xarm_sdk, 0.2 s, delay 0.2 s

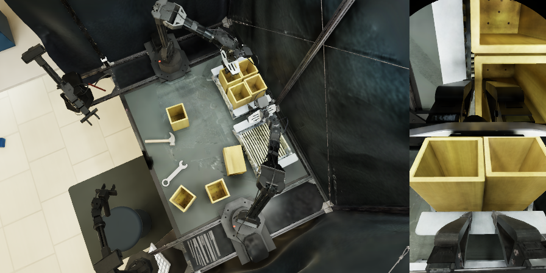R 289 38 100, -1 84 -54, 100 3 2, 30. L 240 252 128, -2 -1 -100, 1 -100 1, 7. Camera -143 -323 1426, 10 22 -97, 91 -41 0
right.set_servo_cartesian([288.8, 38.1, 99.8, 178.1, -57.4, 93.2])
right.set_gripper_position(480)
left.set_servo_cartesian([239.9, 252.2, 127.6, 179.5, 1.0, 0.5])
left.set_gripper_position(115)

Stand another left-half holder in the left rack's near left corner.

right.set_servo_cartesian([281.0, 37.5, 89.6, 179.4, -56.3, 93.0])
right.set_gripper_position(477)
left.set_servo_cartesian([239.4, 254.2, 115.6, 179.9, 1.1, 0.2])
left.set_gripper_position(0)
